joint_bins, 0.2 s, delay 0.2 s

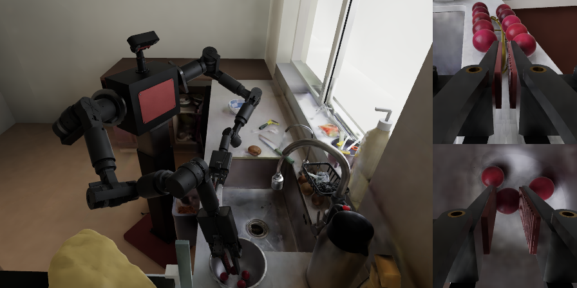R joints -45 58 111 -72 24 106 71, 721 -430 56, 34 -2 -94, -88 -35 -32, 21. L joints 24 71 -2 -81 46 20 -122, 466 -173 17, 36 -89 -28, -93 -37 0, 4. Camera 929 -826 824, -46 68 -57, 83 56 0

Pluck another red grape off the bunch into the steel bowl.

129 128 128 129 128 128 128 100 128 128 128 128 128 128 128 0
